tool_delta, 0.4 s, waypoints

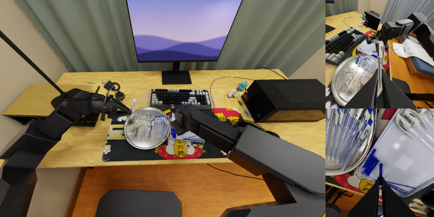R 93 552 251, 0 100 -1, 88 1 47, 4. L -140 397 267, 93 38 -3, 12 -37 -92, 7. Base. Camera 594, 0 81 58, 100 0 0

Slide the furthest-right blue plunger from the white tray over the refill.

R501501494500501499497 L500500500500500501493
